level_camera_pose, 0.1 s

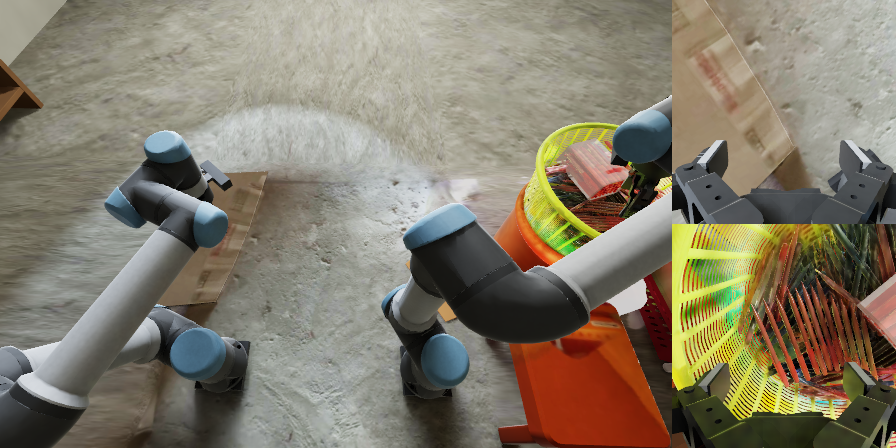R 663 605 420, 19 97 -12, 47 2 88, 85. L -337 759 453, 0 100 -1, 73 -1 -68, 85. Camera 1077, 0 86 51, 100 0 0
R666651355519597488547502588085 L416690363500600499573499432085

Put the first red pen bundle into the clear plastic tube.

R676657353511599489532506594085
